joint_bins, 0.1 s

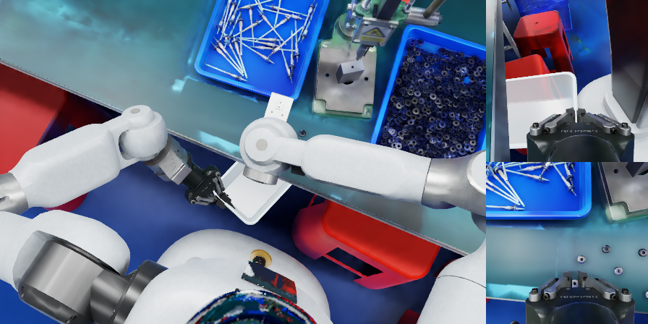R joints 6 84 -79 100 146 5 74, 350 93 18, 23 3 -97, 12 -99 0, 10. L joints 82 -38 -3 -102 9 -13 56, 198 114 -71, -12 -71 -70, -94 31 -15, 3. Camera 92 39 1241, 16 7 -99, 42 -91 0

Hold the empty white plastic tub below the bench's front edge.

128 128 128 128 129 128 129 24 128 128 128 128 128 128 128 0
